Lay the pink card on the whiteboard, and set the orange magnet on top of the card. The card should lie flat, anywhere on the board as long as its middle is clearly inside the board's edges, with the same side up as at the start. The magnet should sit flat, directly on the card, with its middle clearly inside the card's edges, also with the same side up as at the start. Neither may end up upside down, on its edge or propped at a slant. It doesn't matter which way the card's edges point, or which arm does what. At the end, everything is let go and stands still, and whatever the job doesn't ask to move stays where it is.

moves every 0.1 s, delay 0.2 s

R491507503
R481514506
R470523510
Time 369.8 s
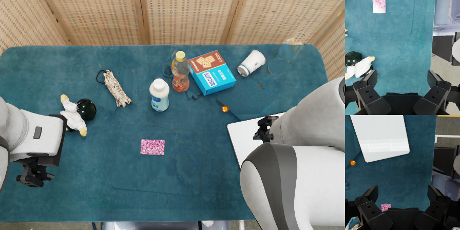C570 R553649278498600499500499400085e553563160 L429648277500600498497498400085e428563160

R460532512
R456538512
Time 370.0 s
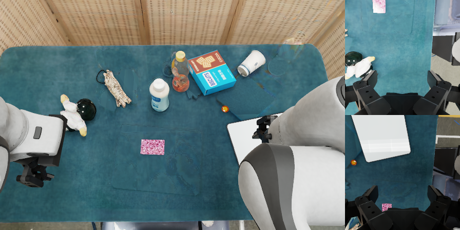C570 R552650279498600500500500400085e552563161 L429648277500600498497498400085e428563160

R455541512
R455540512
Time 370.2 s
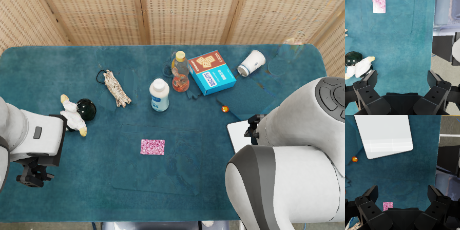C570 R547653281499600501501501400085e552562163 L429648277500600498497498400085e428563160

R456539512498502501500
R457538512
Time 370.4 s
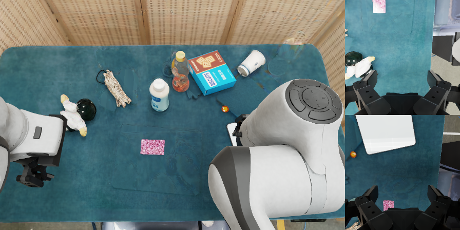C570 R541657282499600501501501400085e552560167 L429648277500600498497498400085e428563160

R456538512
R456537512
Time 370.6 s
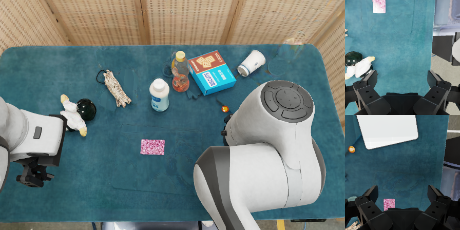C570 R535662284499600501501501400085e552558172 L429648277500600498497498400085e428563160

R456536513
R455535514
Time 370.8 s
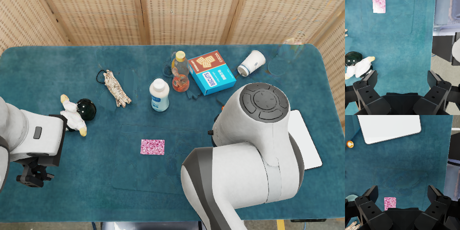C570 R530667286500600501501501400085e551557177 L429648277500600498497498400085e428563160

R454534515498502501500
R453535515498502501500
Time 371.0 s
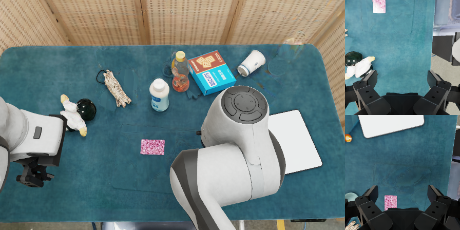C570 R524672287500600501501501400085e550556183 L429648277500600498497498400085e428563160

R453536515498502501500
R454536515
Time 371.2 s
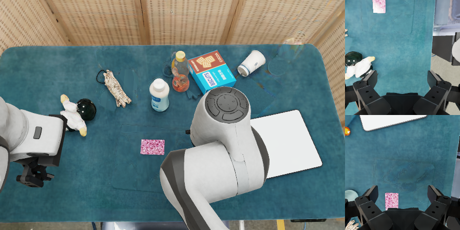C570 R520675289500600502500502400085e549555187 L429648277500600498497498400085e428563160

R456537515
R457537516
